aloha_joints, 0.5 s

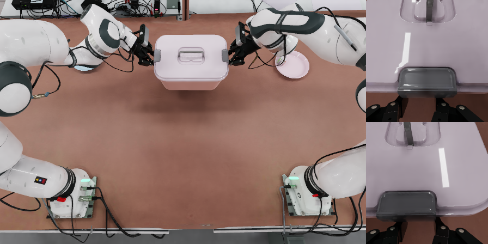R joints 20 13 4 -121 53 141 -106, 541 -185 185, 4 59 -81, 100 -2 3, 43. L joints -15 18 -13 -116 -47 142 101, 545 150 185, 0 -60 -80, -100 2 -2, 44. Camera -93 18 1044, 35 0 -94, -1 -100 -1
[-0.255, 0.316, -0.235, -2.028, -0.826, 2.476, 1.758, 0.49, 0.350, 0.233, 0.074, -2.112, 0.922, 2.462, -1.849, 0.49]

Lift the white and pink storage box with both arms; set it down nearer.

[-0.272, 0.293, -0.232, -2.040, -0.794, 2.460, 1.691, 0.48, 0.364, 0.215, 0.073, -2.120, 0.898, 2.437, -1.799, 0.48]
